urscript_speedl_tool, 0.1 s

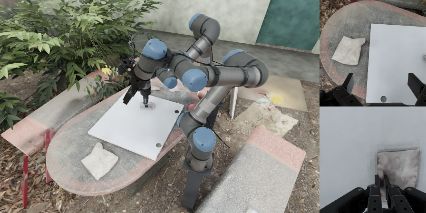R -97 920 1017, 0 100 -1, 2 1 100, 9. L -142 567 685, -43 88 19, 35 -3 94, 88. Camera 982, 0 67 74, 100 0 0

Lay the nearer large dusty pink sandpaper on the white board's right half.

speedl(in_tool([0.003, -0.002, 0.008, 0.00, 0.00, 0.00]), a=5) # right
rq_move(255) # right
speedl(in_tool([0.000, 0.000, 0.000, 0.00, 0.00, 0.00]), a=5) # left
rq_move(0) # left
